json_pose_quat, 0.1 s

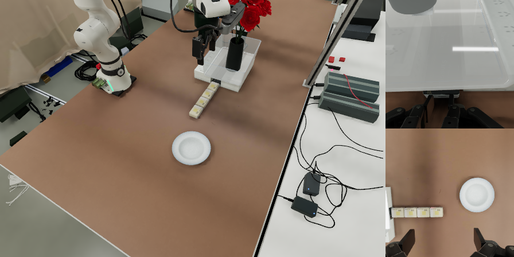R 586 -579 426, 3 -1 -100, 0 -100 1, 88. L 492 44 17, 1 -64 -77, -100 -2 1, 27. Camera 855 -1141 872, -30 50 -81, 87 49 -2
{"right": {"position": [0.586, -0.579, 0.426], "rotation": [0.003, 1.000, 0.003, 0.014], "gripper": 0.088}, "left": {"position": [0.492, 0.044, 0.017], "rotation": [0.241, 0.672, -0.657, 0.241], "gripper": 0.027}}

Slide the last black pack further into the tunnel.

{"left": {"position": [0.492, 0.047, 0.019], "rotation": [0.241, 0.672, -0.657, 0.243], "gripper": 0.028}}
